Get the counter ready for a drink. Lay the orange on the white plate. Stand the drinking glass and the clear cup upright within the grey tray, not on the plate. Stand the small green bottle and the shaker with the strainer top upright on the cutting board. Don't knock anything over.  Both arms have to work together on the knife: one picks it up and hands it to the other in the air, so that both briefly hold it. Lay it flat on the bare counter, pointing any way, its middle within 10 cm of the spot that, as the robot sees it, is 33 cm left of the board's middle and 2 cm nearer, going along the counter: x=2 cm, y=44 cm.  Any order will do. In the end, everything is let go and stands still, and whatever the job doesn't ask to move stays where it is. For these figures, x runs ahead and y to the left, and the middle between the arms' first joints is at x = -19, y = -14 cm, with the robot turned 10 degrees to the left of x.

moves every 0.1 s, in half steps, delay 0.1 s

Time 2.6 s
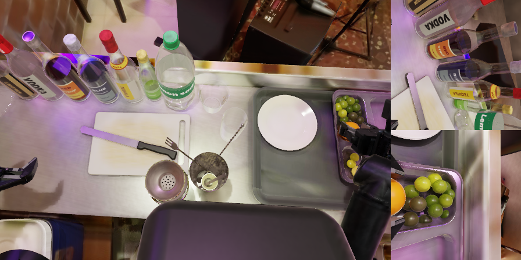C573 R620694312502576565600500497054e581658210 L409657288532557576590506457107e436647180

hold
hold
hold
hold
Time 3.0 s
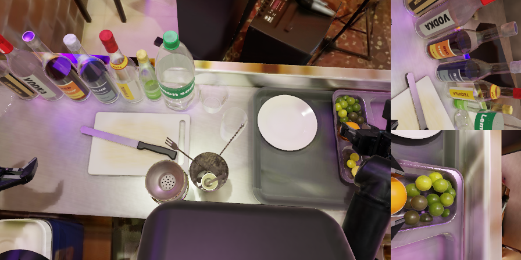C573 R621694312503576564600499497054e582658209 L409657288532557576590506457107e436647180

R500500500500500500472
R500500500500500500472
R500500500500502500476
R500500500500502500476
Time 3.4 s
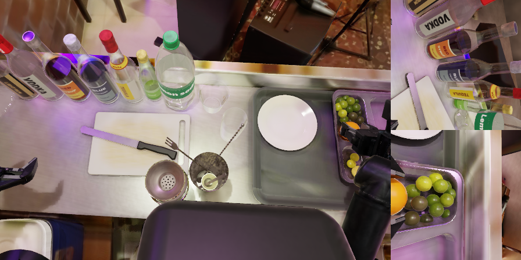C573 R620694312503577564600500496050e582658209 L409657288532557576590506457107e436647180

R500500500500500500476
R500488500
R500476500
R502450502
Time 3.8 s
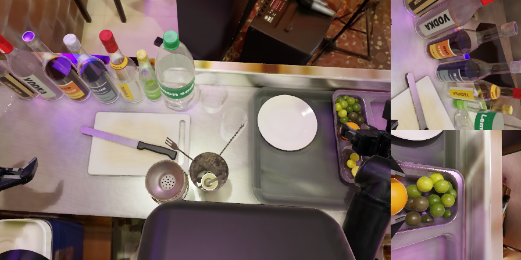C573 R620693311502577564600500496050e582658209 L409657288532557576590506457107e436647180

R502432504
R503438508
R502456506
R500478504e522494502
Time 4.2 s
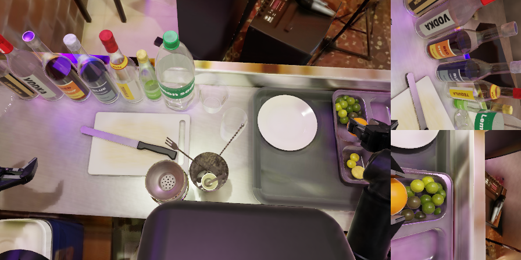C573 R620683311502577564600500496050e587657211 L409657288532557576590506457107e436647180

R502490504e514496499
R504496500
hold
hold
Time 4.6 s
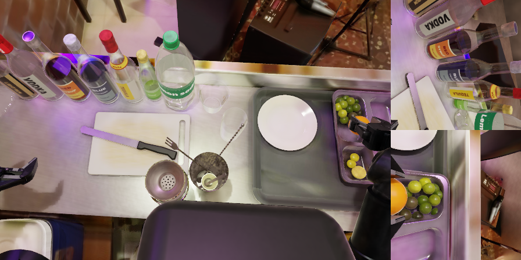C573 R620681312502577564600500496050e590656211 L409657288532557576590506457107e436647180

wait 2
R482500503500496500490
R460500507500490500490
R425502514500480500490
R401504518500474500490
R389506521500470500490
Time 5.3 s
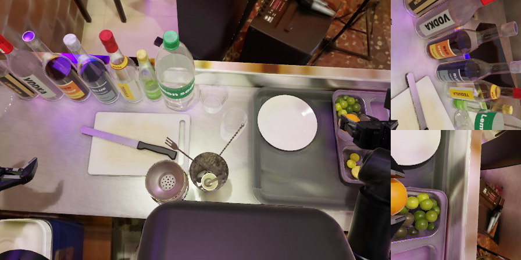C573 R610681313497577564600500505050e589656211 L409657288532557576590506457107e436647180

R391506521500470500490
R391504519500470500490
R389502521500470500490
R399508520500472500490
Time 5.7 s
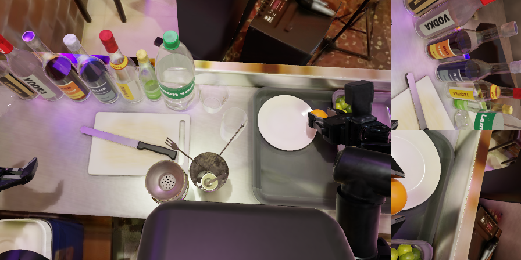C573 R589682317484577562597500525050e588657212 L409657288532557576590506457107e436647180

R411514519500476500490
R449528510500486500490
R480538506
R498534498
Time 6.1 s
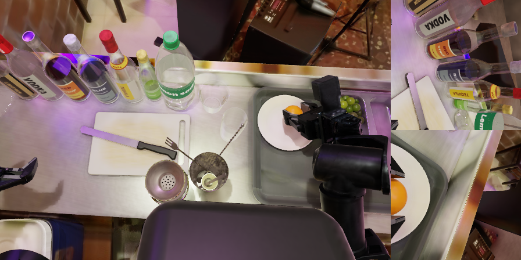C573 R575687320476576560592499539050e586657214 L409657288532557576590506457107e436647180

R500522496
R498508498500502502517
R498504500500502502517
R500500500500500502515
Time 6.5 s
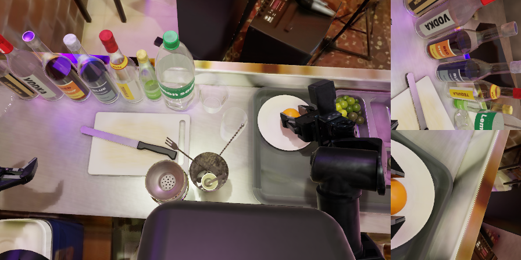C573 R575689320476577560592499538056e585657212 L409657288532557576590506457107e436647180

hold
hold
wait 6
R498484500
R498466500
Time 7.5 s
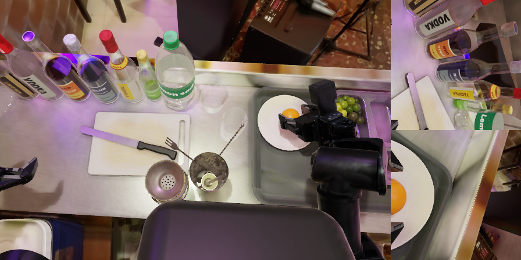C573 R575689319475577559593501538066e586657213 L409657288532557576590506457107e436647180

R492436501504496500520
R486418495506494502521
R458428477515480507515
R435446461521468512500
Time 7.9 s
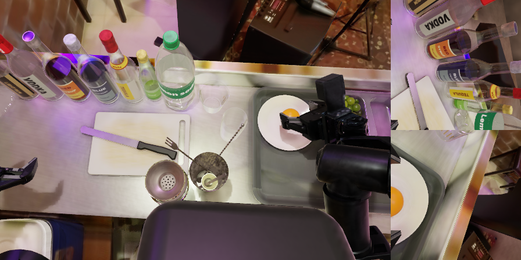C573 R572677318471574560591501542084e588656213 L409657288532557576590506457107e436647180

R421470438521464516500
R418476432524462518500
R414482429522462520500
R420484430520464518500
